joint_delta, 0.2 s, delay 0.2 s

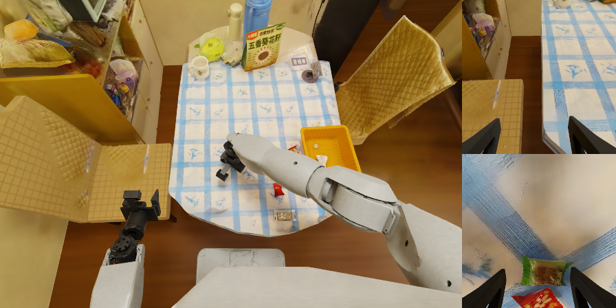R joints -37 -8 78 49 49 7 59, 512 44 25, 0 0 -100, 56 83 0, 57. L joints -40 7 11 -108 10 7 8, 348 344 188, 89 0 -47, 0 -100 0, 61. Torso joints -89. Base. Head 0 66. Camera 161 59 959, 40 0 -92, 0 -100 0

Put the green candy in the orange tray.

R501510502476503505486501 L500500500500500500500501 B500500500
